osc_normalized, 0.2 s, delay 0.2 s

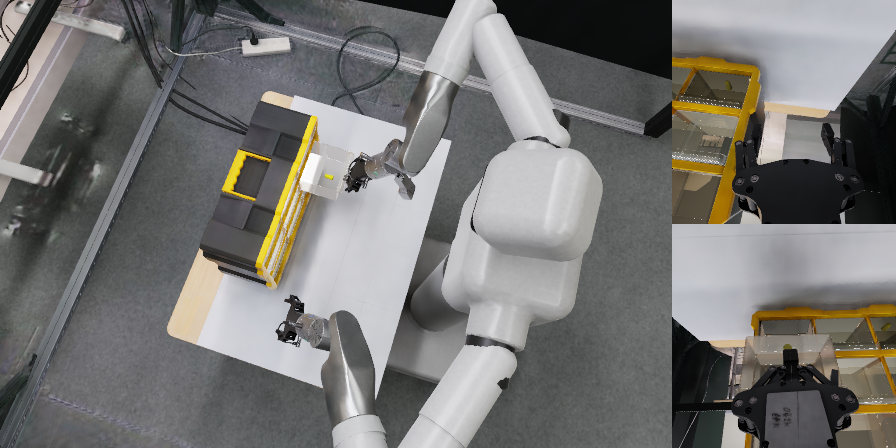R 371 -155 162, 48 1 -88, -2 100 0, 0. L 398 238 172, 50 -9 -86, -6 99 -14, 69. Camera 234 328 1438, 9 -27 -96, -95 -33 0

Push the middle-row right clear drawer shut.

[0.197, 0.003, -0.003, -0.002, -0.016, 0.004, 1.00, 0.000, 0.000, 0.000, 0.000, 0.000, 0.000, -0.99]
